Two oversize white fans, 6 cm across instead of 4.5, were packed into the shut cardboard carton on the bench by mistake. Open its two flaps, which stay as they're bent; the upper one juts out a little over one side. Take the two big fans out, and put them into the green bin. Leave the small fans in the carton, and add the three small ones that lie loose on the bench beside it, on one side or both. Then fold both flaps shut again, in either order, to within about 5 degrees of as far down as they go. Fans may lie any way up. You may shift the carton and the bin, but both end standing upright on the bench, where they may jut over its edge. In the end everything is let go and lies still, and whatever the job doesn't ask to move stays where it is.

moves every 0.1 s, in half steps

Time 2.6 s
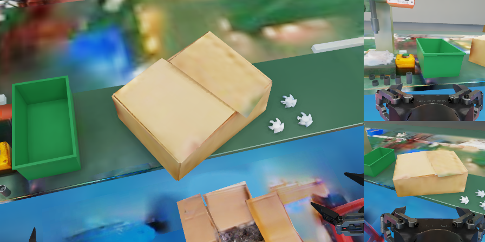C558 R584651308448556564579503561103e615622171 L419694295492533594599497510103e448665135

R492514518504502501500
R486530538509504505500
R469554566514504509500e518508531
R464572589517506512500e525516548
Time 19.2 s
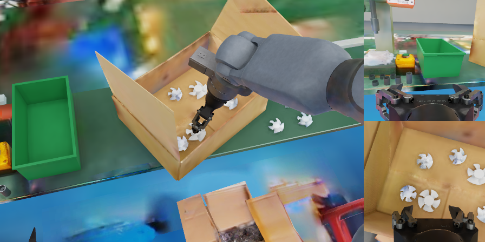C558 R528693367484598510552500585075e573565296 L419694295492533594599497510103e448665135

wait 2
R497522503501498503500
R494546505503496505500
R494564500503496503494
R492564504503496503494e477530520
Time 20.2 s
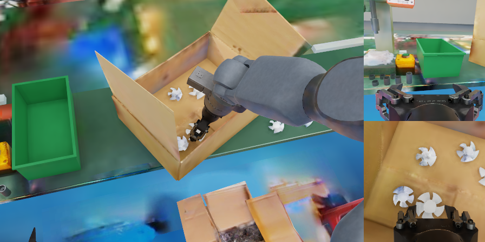C558 R527708368480597511549500587057e569573300 L419694295492533594599497510103e448665135

R497500501500500500460
R496500499500500500460
R497500497500500500460
R499502497500500500460
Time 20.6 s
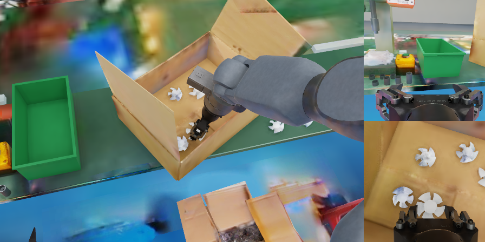C558 R527708368480597512549499587055e569572300 L419694295492533594599497510103e448665135

hold
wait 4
R494476500499500502490
R494452500501502504490
R476410516510504514490
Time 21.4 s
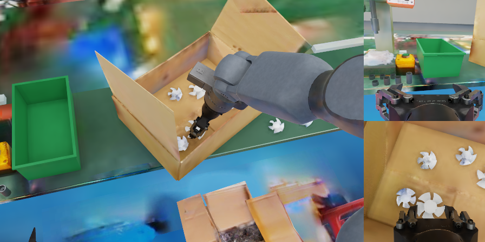C558 R525702368478597513550500587055e572569298 L419694295492533594599497510103e448665135

R461384523518508524490
R445370529520508529490
R441370528520510529490
R435372528520510529490
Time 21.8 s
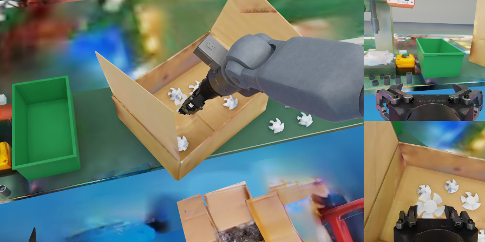C558 R515678374461588528556499583055e583560290 L419694295492533594599497510103e448665135

R433374525519512527490
R430374524518512524490
R426374523518512524490e533492475
R422376522514514521490e522496484
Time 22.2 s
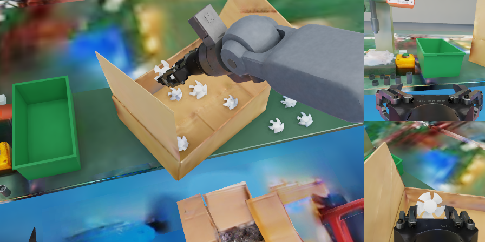C558 R501653379450576542565500576055e588557284 L419694295492533594599497510103e448665135

R419382517513514519490
R408388511512514514490
R404400505509514511490
R400424492505512506490
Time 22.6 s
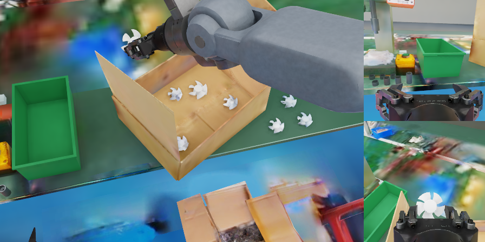C558 R483633381449568553573502568055e584553284 L419694295492533594599497510103e448665135

R406446487503512503490
R403476476501510498490e435486521
R403494469499510496490e427492525
R399528460494510492490
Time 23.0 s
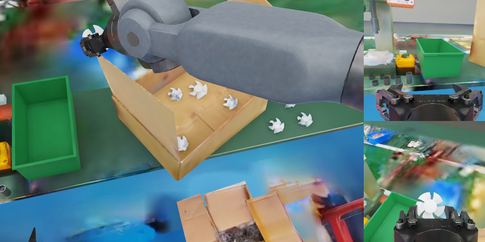C558 R464630375455569557579501561055e570550289 L419694295492533594599497510103e448665135

R400546458492510491490
R403570455491510489490
R409584457491510489490e406556546
R417600457488508490490e419586552
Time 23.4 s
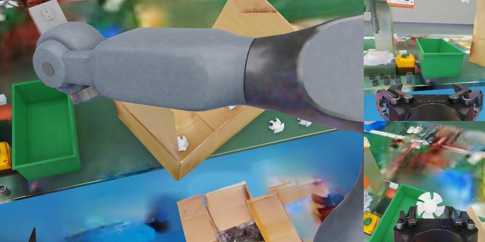C558 R445645366465576555583498555055e549556296 L419694295492533594599497510103e448665135

R423610457486510491490
R433614460487510489490
R438614464488510492490e427616534
R452620472487510494490e449642534
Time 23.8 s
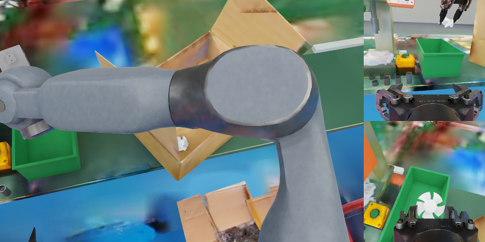C558 R432669358474583550587497549055e533574302 L419694295492533594599497510103e448665135

R456634467485510495490
R466630475487508496490
R478626483489508496490e466626500
R492608500492508498490e485622500
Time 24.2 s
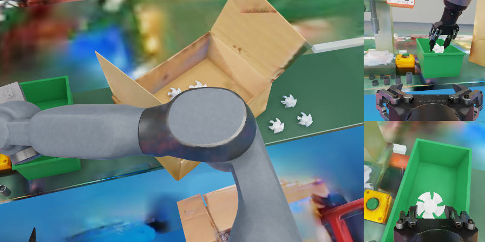C558 R426694353480588544589498545055e524597304 L419694295492533594599497510103e448665135

R490594493489506501490
R492558504
R496538511
R498518508
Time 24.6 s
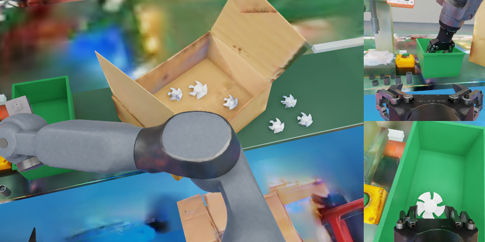C558 R425706353480589541590500544055e522610303 L419694295492533594599497510103e448665135

R498506499
R499496504
R499498504
R499498504
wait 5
R500496500500500500515
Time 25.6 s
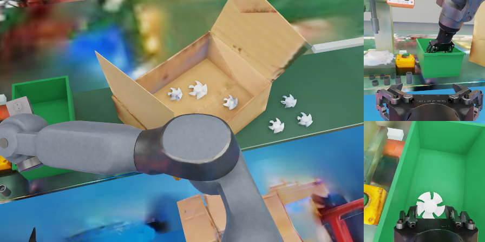C558 R425707353480589541590500544055e522611302 L419694295492533594599497510103e448665135

R501494498500500500515
R501470496502500501513
R505450497502500501505
R503410509506498502500
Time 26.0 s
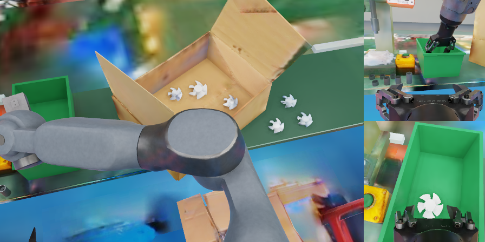C558 R425700352480589542590499544068e524608303 L419694295492533594599497510103e448665135

R505386516510496503500e536466513
R509368530511496506500e544464514
R515372534511496506500
R525370548513496506500
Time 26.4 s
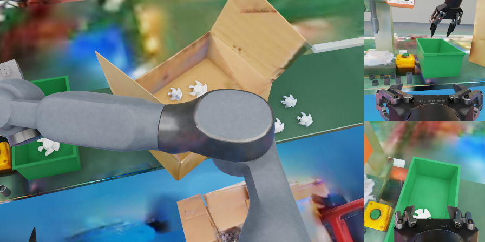C558 R428675359476584548589498546069e533599306 L419694295492533594599497510103e448665135

R532374552514496509500
R547382559514496509500
R553386559512496508500
R564394564512498508500
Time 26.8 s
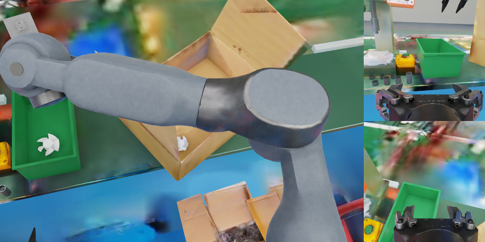C558 R438651371470578555587499549069e546590306 L419694295492533594599497510103e448665135

R571400568512498510500
R582422568510498509500
R590434568508500509500
R595462559506500508507e586474481
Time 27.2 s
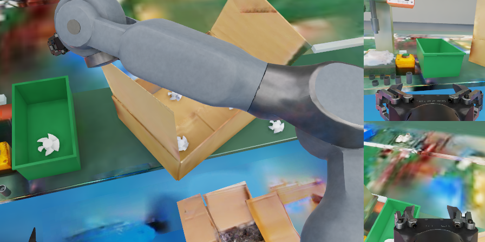C558 R452638383465573559587501550069e560585305 L419694295492533594599497510103e448665135

R598476554505498510507e587476477
R611506547503496505507
R617524543501496504500
R616552532499494502500
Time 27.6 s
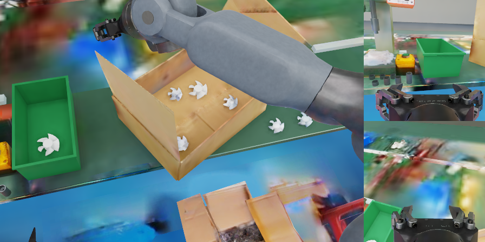C558 R476637395458569559584505554077e580584299 L419694295492533594599497510103e448665135

R618572524498494499500
R613586514497492497500e565512468
R610590511497492497500e556508469
R606592510497492495500
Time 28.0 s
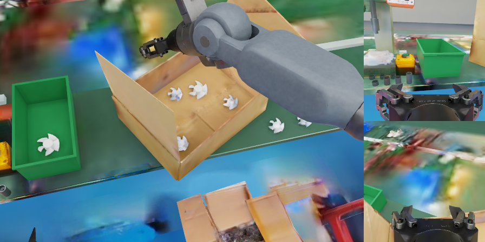C558 R497654398455570555580504559077e593588293 L419694295492533594599497510103e448665135

R605596512497492495500
R600606508497492495500
R602608509498492493500
R596610507496492492500
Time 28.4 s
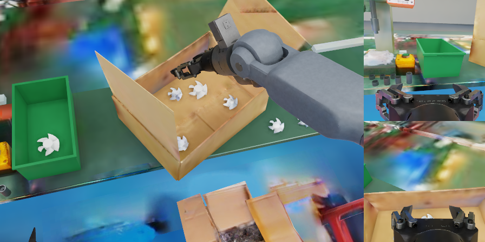C558 R516674399454573551575502566077e598593290 L419694295492533594599497510103e448665135

R595610511496494492500
R580602513497494495500
R567594515499496496500
R536570513
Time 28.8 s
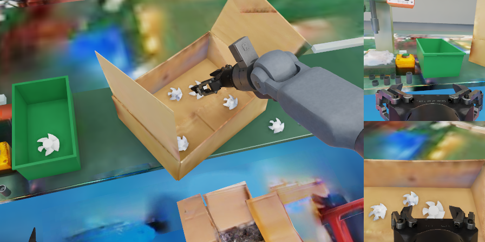C558 R529693402454575548572500569077e598599291 L419694295492533594599497510103e448665135

R515554511
R502526507
R504510501
R504500501
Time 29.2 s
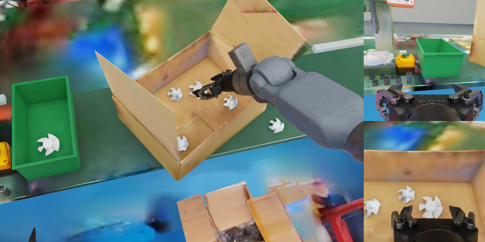C558 R530698403454575548572500569077e595602292 L419694295492533594599497510103e448665135

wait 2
R495524509
R488548519
R484558516
R491550516
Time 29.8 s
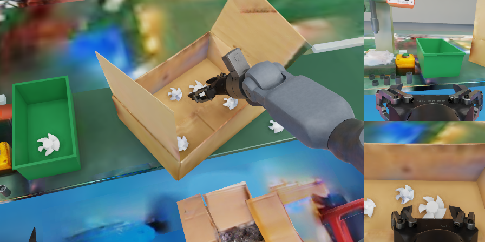C558 R527706406454575548572500569077e590606295 L419694295492533594599497510103e448665135

R498526512499500497460
R501510504498500499460
R505500504500500500460e503508497
R502500501500500500460
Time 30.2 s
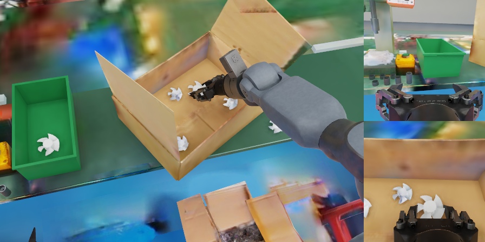C558 R527708407454575547572500570054e588608296 L419694295492533594599497510103e448665135

R502500501500502500460
R504500501500502500460
hold
hold
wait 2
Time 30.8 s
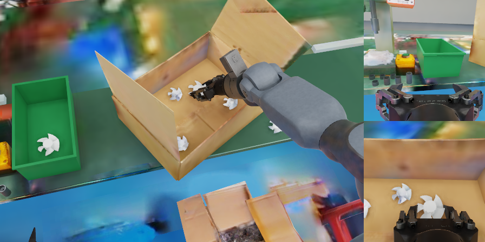C558 R527708407455575548572500569054e588608296 L419694295492533594599497510103e448665135

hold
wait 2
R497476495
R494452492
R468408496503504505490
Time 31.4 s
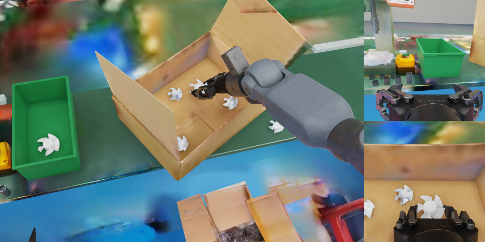C558 R527702406455576548574500568054e591605295 L419694295492533594599497510103e448665135

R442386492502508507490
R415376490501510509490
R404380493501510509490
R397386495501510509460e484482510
